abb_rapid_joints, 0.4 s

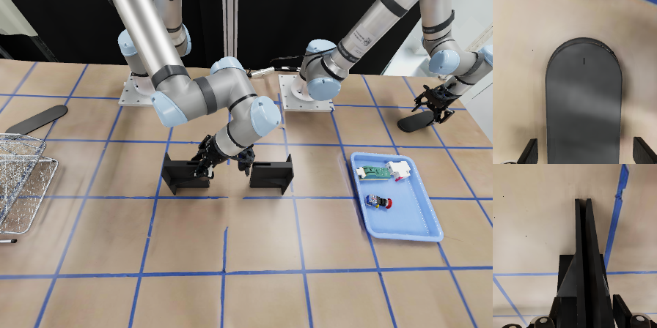R joints 120 -61 88 -96 -123 305, 503 -102 136, 1 -62 -78, 100 1 0, 51. L joints -5 -110 -116 -43 90 154, 173 878 32, 0 0 -100, -93 -37 0, 88. Camera 818 20 709, -50 6 -87, 2 100 6
T_ROB_R: MoveAbsJ [120.0,-61.4,87.6,-96.3,-123.3,305.3], vmax, fine, tool0;
T_ROB_R: g_MoveTo 50.5;
T_ROB_L: MoveAbsJ [-4.8,-110.4,-116.0,-43.3,89.6,153.8], vmax, fine, tool0;
T_ROB_L: g_MoveTo 87.5;

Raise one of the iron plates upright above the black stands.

T_ROB_R: MoveAbsJ [122.0,-62.0,79.8,-86.7,-122.6,307.5], vmax, fine, tool0;
T_ROB_R: g_MoveTo 50.2;
T_ROB_L: MoveAbsJ [-4.8,-113.0,-116.7,-40.0,89.6,153.8], vmax, fine, tool0;
T_ROB_L: g_MoveTo 87.2;
